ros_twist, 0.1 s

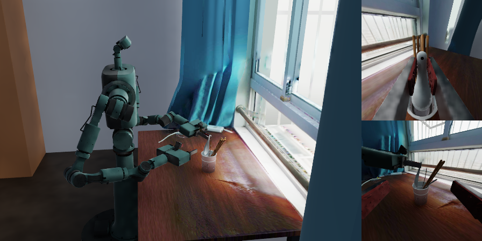R 331 -287 193, 79 61 -1, 61 -79 0, 86. L 459 -173 201, 60 -77 -19, -79 -61 -1, 13. Camera 83 -1767 889, 13 93 -34, 99 -14 0

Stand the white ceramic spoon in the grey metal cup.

right_twist: {linear: {x: 0.000, y: 0.000, z: 0.000}, angular: {x: 0.00, y: 0.00, z: 0.00}}
right_gripper: {position: 0.086}
left_twist: {linear: {x: -0.003, y: 0.011, z: -0.058}, angular: {x: -0.14, y: -0.05, z: 0.01}}
left_gripper: {position: 0.000}
